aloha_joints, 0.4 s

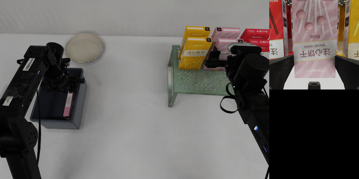R joints 2 89 73 4 4 0, 512 -300 269, 97 -3 -24, 3 100 0, 76. L joints 0 124 116 -79 7 -1, 430 280 74, 1 -12 -99, -2 99 -12, 33. Camera 62 -6 784, 48 3 -88, 4 -100 -1
[-0.002, 2.170, 2.030, -1.382, 0.130, -0.018, 0.38, 0.027, 1.546, 1.281, 0.063, 0.063, 0.007, 0.86]

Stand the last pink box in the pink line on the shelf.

[-0.002, 2.170, 2.030, -1.382, 0.130, -0.018, 0.22, 0.028, 1.548, 1.283, 0.055, 0.064, 0.009, 1.00]
